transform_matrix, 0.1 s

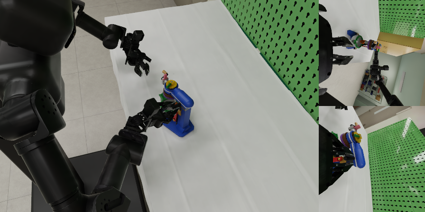R 454 -43 204, 90 39 -20, 35 -91 -21, 20. L 379 231 156, 17 -97 -16, -94 -21 27, 30. Camera 242 -662 1050, 14 60 -79, 97 -23 0
right matrix: 0.263 0.350 0.899 0.454 -0.121 -0.912 0.391 -0.043 0.957 -0.212 -0.197 0.204; gripper: 0.020
left matrix: 0.299 -0.938 0.175 0.379 -0.098 -0.212 -0.972 0.231 0.949 0.274 -0.155 0.156; gripper: 0.030

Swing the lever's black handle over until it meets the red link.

right matrix: 0.316 0.292 0.903 0.457 -0.268 -0.885 0.380 -0.055 0.910 -0.362 -0.202 0.197
left matrix: 0.300 -0.938 0.176 0.379 -0.097 -0.213 -0.972 0.231 0.949 0.275 -0.155 0.156; gripper: 0.031
